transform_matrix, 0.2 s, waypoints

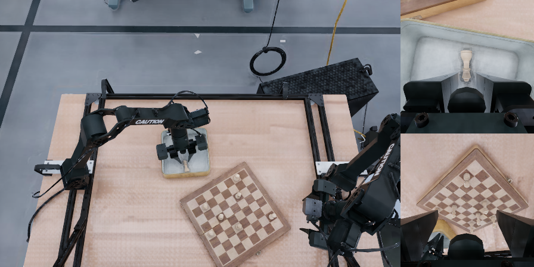R -138 -289 202, 9 37 -93, -98 22 0, 79. L 80 79 33, -41 -9 -91, -24 97 1, 24. Camera -246 17 1069, 39 0 -92, 0 -100 0
right matrix: -0.204 -0.975 0.087 -0.138 -0.904 0.222 0.365 -0.289 -0.376 -0.004 -0.927 0.202; gripper: 0.079
left matrix: -0.880 -0.245 -0.407 0.080 -0.228 0.969 -0.089 0.079 0.417 0.014 -0.909 0.033; gripper: 0.024

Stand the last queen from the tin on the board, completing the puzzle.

right matrix: -0.205 -0.975 0.086 -0.138 -0.904 0.222 0.365 -0.289 -0.375 -0.003 -0.927 0.202
left matrix: -0.880 -0.243 -0.407 0.080 -0.226 0.970 -0.091 0.078 0.417 0.012 -0.909 0.023; gripper: 0.025
